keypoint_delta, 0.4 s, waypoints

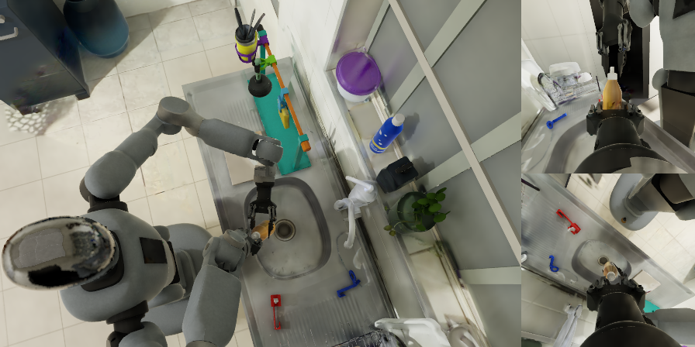R -23 1200 146, 23 93 28, -80 2 59, 37. L -2 1284 159, -7 30 -95, -97 20 14, 53. Camera 1444, 0 96 29, 100 0 0

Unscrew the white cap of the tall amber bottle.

R501500500472501520532500476 L500500500540492494460508506
